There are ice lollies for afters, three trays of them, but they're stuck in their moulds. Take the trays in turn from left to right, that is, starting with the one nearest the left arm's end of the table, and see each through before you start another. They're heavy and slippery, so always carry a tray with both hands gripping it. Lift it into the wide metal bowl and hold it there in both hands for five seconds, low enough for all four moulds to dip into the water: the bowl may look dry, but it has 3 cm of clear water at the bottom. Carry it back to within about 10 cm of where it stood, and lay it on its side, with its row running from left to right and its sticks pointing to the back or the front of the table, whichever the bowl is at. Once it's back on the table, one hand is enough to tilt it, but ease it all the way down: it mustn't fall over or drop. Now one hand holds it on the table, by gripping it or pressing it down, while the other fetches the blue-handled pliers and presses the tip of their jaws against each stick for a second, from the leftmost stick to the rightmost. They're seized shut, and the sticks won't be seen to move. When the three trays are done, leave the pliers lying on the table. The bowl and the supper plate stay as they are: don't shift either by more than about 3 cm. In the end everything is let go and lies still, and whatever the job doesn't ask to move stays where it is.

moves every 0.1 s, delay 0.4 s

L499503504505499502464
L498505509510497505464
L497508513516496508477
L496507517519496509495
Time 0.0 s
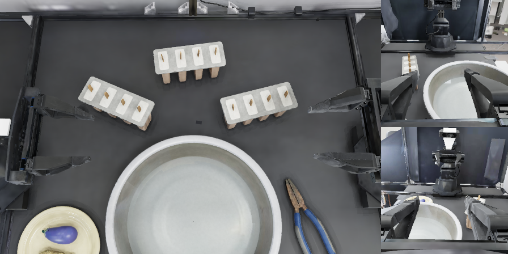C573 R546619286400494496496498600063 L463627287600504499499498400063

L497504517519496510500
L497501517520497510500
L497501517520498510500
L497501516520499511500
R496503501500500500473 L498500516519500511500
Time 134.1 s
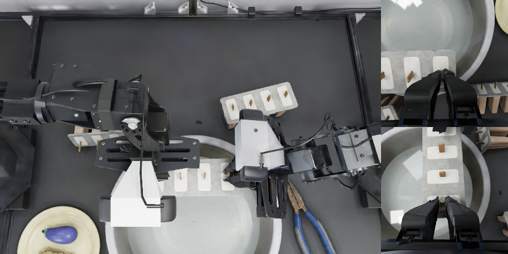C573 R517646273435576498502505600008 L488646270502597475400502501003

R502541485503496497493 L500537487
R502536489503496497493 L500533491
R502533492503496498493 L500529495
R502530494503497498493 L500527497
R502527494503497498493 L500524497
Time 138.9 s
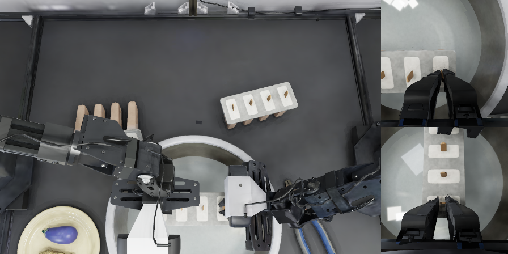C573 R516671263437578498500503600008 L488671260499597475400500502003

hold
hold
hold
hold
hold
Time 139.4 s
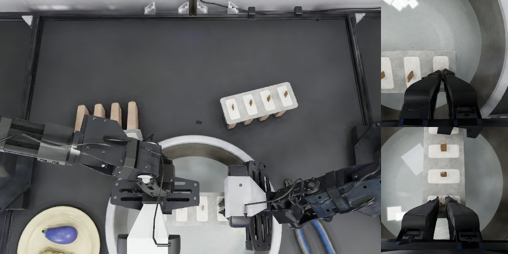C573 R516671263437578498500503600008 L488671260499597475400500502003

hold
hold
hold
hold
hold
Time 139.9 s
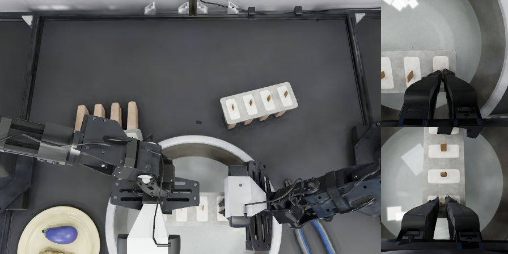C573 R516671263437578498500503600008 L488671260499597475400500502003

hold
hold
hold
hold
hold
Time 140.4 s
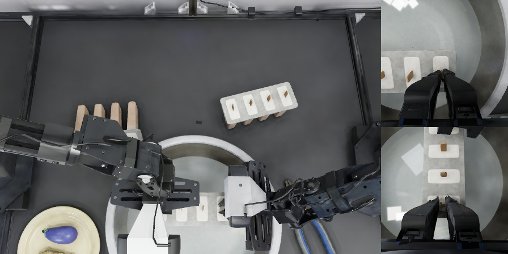C573 R516671263437578498500503600008 L488671260499597475400500502003

hold
hold
hold
hold
R501492500 L500492500
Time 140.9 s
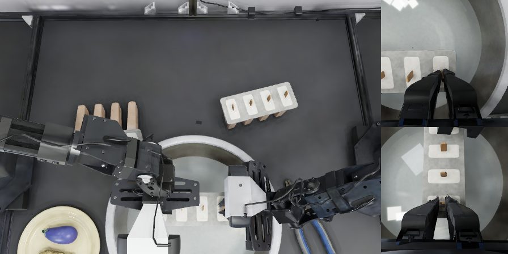C573 R516671263437578498500503600008 L488671260499597475400500502003

R501484500 L500484500
R500467504 L499467504
R498453508 L498452508
R496444521 L495444520
R494442532499502501493 L493441531
R493453539498503501493 L493453539
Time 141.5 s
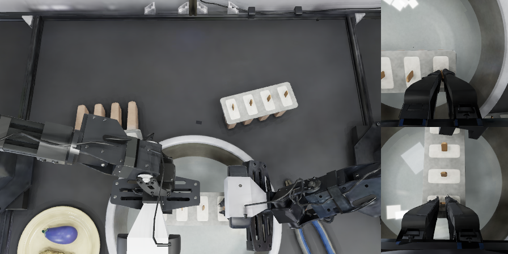C573 R516669263438578498499502600008 L488668260499597475400500502003

R493465541498504501493 L493465540500500500498
R493472540498504501493 L493474540
R495480529498504501493 L495481528
R495485530498504502493 L495486529500500499498
R494488535498504502493 L494488533
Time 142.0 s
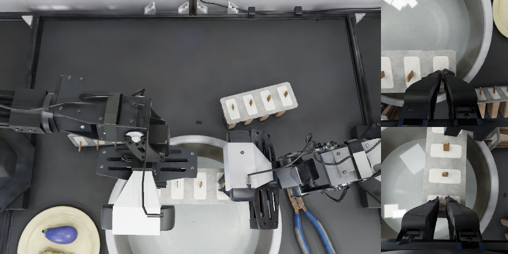C573 R515650273438578498497501600008 L486649271498597475400499503003

R493488544498505502493 L493489542500501499498
R494489535498504502493 L495490531
R494491535499505501493 L495492532501501499498
R493493538499505501493 L493494535
R492494546499505501493 L492495544501501499498
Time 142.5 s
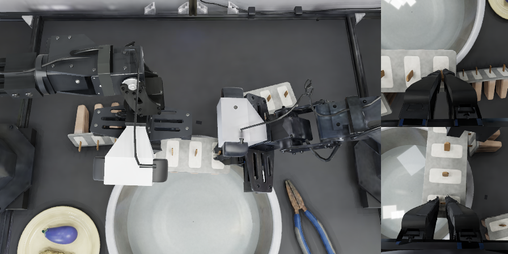C573 R513646285438578499499501600008 L484645285498597474400499505003

R494494537499505501493 L495495534
R495495537499505501493 L495496534501501500498
R495495540499505501493 L495497537
R494496548499506501493 L495498546501502500498
R496496538499506500493 L497498535
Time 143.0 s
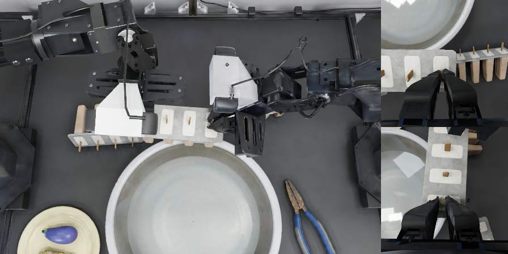C573 R510644299437578500501501600008 L481643299498596474400500507003

R496496539499506500493 L497498534
R496497542499505500493 L496498537501501500498
R495497549499506501493 L495499546
R497495539500505501493 L498498536
R497496540500505502493 L498499535501500499498
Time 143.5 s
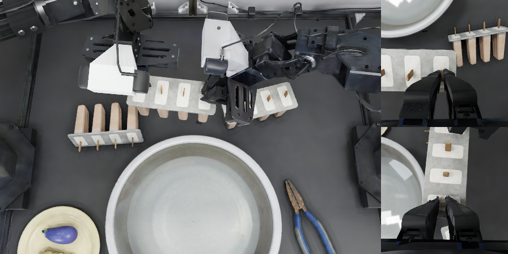C573 R507644311437578502504501600008 L479643312497596474401500511003

R496498543500505502493 L497501539
R495499550500506501493 L495503546501501499498
R497498540500505501493 L497501534
R497500539500505502493 L498504533
R497504543500505502493 L497508537502500499498
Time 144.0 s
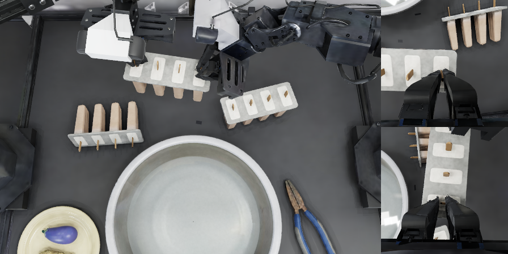C573 R505645324438578503507501600008 L477644326495596473401499513003

R497507550499505502493 L497511544
R499503539500505502493 L498506533
R499506537500505502493 L499511530502500498498
R498512539500504502493 L498517531
R498518544500504502493 L497523537
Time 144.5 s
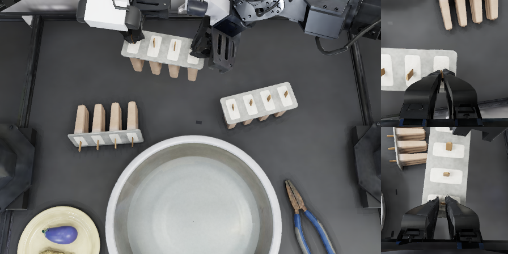C573 R502649338438578505509501600008 L474647341494596473401498515003

R500510535500504502493 L500515528
R501514530500504502493 L501519523
R502519528500504502493 L501524520
R501522528500504502493 L500527520
R502516523500504502493 L501521514
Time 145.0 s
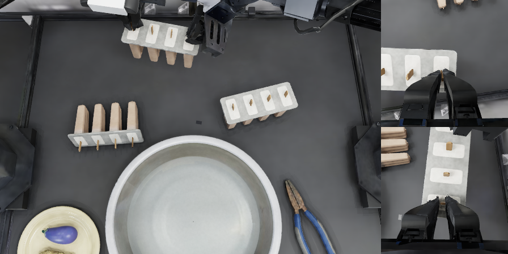C573 R500658349439579505510502599008 L472656353494596473401499516003

R503513518500504502493 L501518510
R504511516500504502493 L502516507
R504510514499504502493 L503515506
R505508514499504502493 L503513505
R505503512499504501493 L503509504
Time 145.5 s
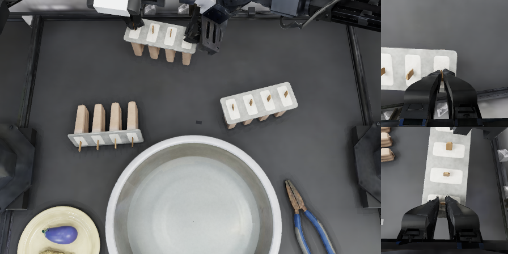C573 R499668356438579506510501599008 L471666359494596474401499516003

R505501512500504501493 L503507503
R505501512500504502493 L503507503
R505502511500504502493 L503508503
R505501511499504502493 L503506502
R505500511499504501493 L503505502
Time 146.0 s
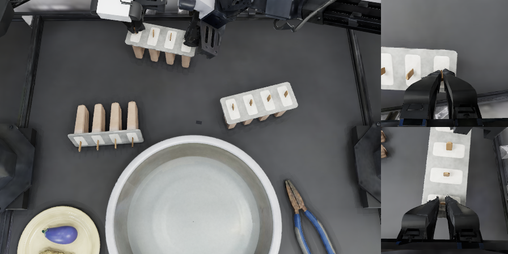C573 R499673357438578506510501599008 L471671361495596474401499516003

R506502511499503501493 L504507501
R506501511500503501493 L504507501
R506502511500503500493 L505506500
R507502511499503500493 L505505500
R507502510499503500493 L505504499
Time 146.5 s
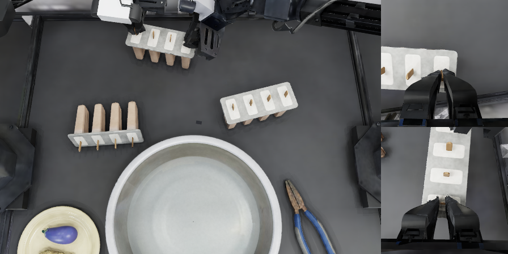C573 R499675357437578506511501599008 L471673361495597474401499516003

R507501510499503500493 L505504499
R507501510500503500493 L505504499
R507502509 L504503498
R507501509 L504502498
R507501509 L504502498
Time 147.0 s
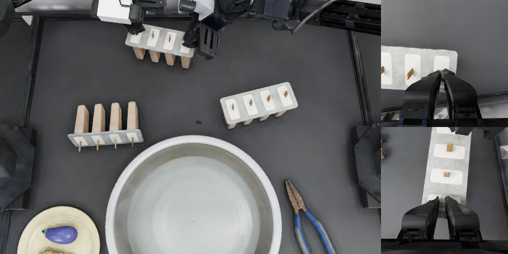C573 R498675358437577506511501599008 L470674362495597475401499515003

R507502509 L504502498
R507502509 L504502498
R507502509 L504502498
R507502509 L504502498
R507502509 L504502498
R507502509 L504502498
R507502509 L504502498
R507502509500502499529 L504502498
R507502509500502499529 L504502498
R506501509499502500522 L504502498
R506500509499503500505 L504502498
R506500508 L504502498
R506500507 L504502498
R505500506 L504502498
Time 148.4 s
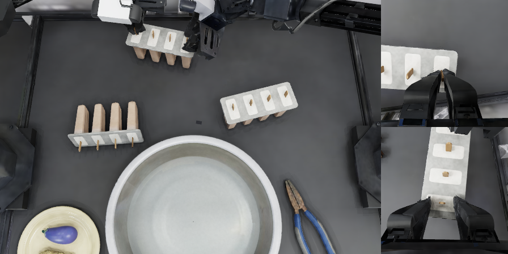C573 R498676358437577507512501599033 L471674362496597475401500515003

R507495506 L504502498
R509491505 L504502498
R513480503 L503501495503501500498
R514471500 L503501492507501499498
R513458495 L502500486513501498498
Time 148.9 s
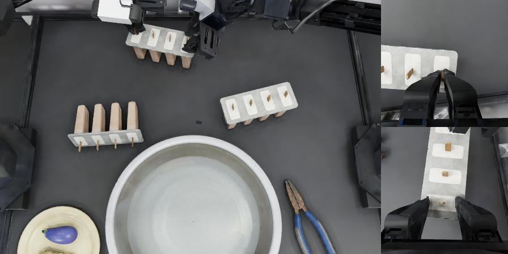C573 R499676358437577506513502599036 L471674362496597475401500515003

R512450491502500503500 L501500482517501498498
R507460492502499503500 L501499485513502499498
R505462489502499503527 L500500484513502499498
R506460485501500502527 L500500482516501498498
R503464488501500503516 L500500484513502499498
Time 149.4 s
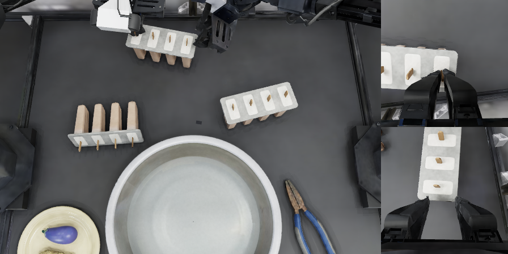C573 R506670358439579506514503599036 L470674360498599485401500514003

R503463485502500503500 L500500483514503499498
R505461481 L498501482517502499498
R502466482501499502500 L499500485513502499498
R504466478501498502500 L498501485514502499498
R507467473501498502500 L497503484516501498498
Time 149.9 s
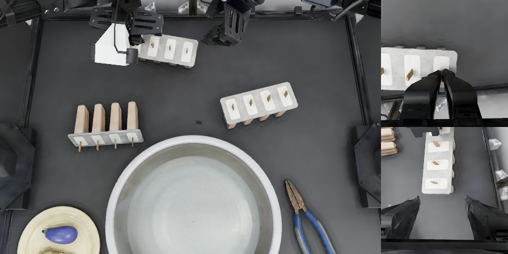C573 R510657355439579507514503599062 L470675355501600506401500514003

R505471477502499503500 L498501486513502499498
R507475474502497502500 L498504485511503499498
R511478469502496501500 L498507483511502499498
R513479465505493499500 L498513481508502499498
R512482465507490498500 L498518481504502501498
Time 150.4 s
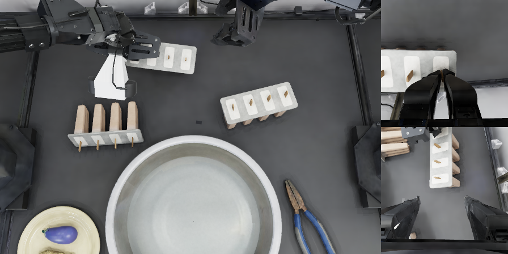C573 R515646348439579507514502599062 L470677349504596528401500514003

R512488466508488496500 L497523485
R512490468508487496500 L496526489
R512493470508487495500 L495527492
R512494470508487495500 L495525494
R511496471509487495500 L496519496
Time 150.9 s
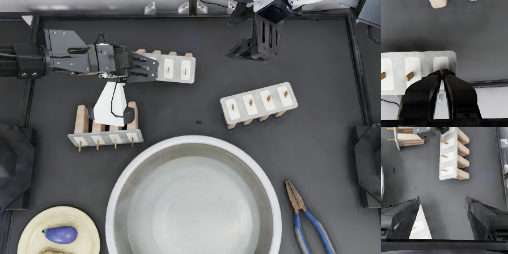C573 R521640336441581507506496600062 L469681342507592539401501515003

R510496471509486496500 L497514497
R510498472508486496500 L497511497
R511499472508487495500 L497509498
R510499473508487495500 L497507498
R510500473508487495500 L497504499
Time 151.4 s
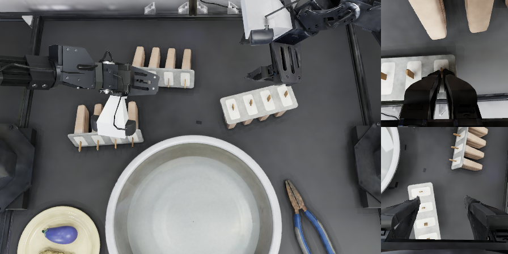C573 R527639325448585507488485598062 L469690339506592539401500516003

R510501474508487495500 L497503499
R510501474508487495500 L497503499
R509501474508486495500 L497503499
R510501474508486495500 L497502499
R510501474508486495500 L497502499
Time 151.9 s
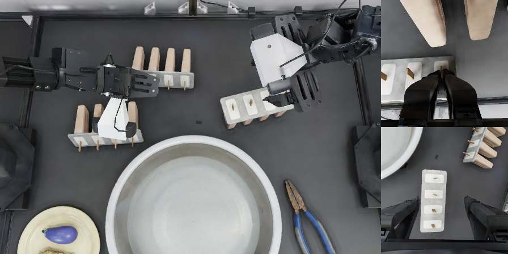C573 R533640315455589508469476592062 L468691339506592539401500516003

R510501475508487495500 L498502499
R509501475508487495500 L499502499500500500516
R510502475508487494500 L499502499500500500516
R509503476507487494500 L500500500500501500512
R510503476507487494500 L503497501
